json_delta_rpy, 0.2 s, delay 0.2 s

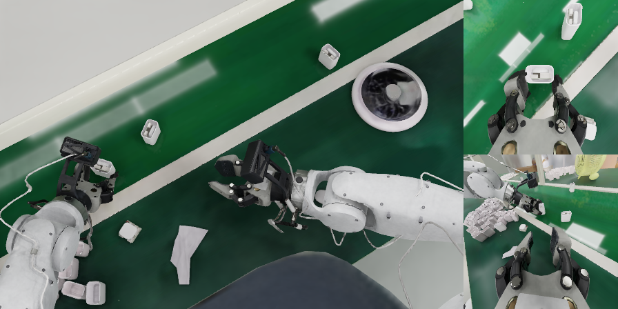R 410 -125 147, 69 70 -18, 67 -71 -20, 35. L 569 71 36, 52 -50 -69, -73 -68 -5, 46. Camera 176 -19 1035, 27 -16 -95, -51 -86 0

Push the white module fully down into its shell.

{"right": {"position": {"x": -0.8, "y": -0.9, "z": 0.5}, "rotation": {"roll": -1.9, "pitch": -1.8, "yaw": 0.3}}, "left": {"position": {"x": 0.3, "y": 0.9, "z": -6.2}, "grip": 0.25}}
